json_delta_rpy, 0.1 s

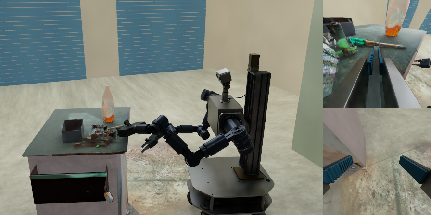R 640 -417 -450, 75 0 -66, -4 -100 -4, 92. L 788 235 30, 67 -69 -28, -72 -69 0, 9. Base. Camera 666 2030 820, -7 -94 -34, -100 8 0

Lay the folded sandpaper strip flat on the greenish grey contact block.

{"left": {"grip": 0.00}}
